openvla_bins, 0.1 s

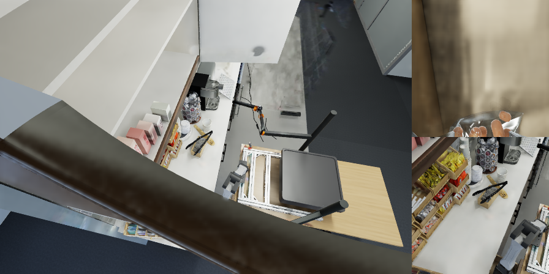R 127 586 1600, 3 52 85, -98 -17 14, 61. Camera 1719, 0 -54 -84

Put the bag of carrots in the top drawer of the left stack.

128 129 130 128 128 128 71
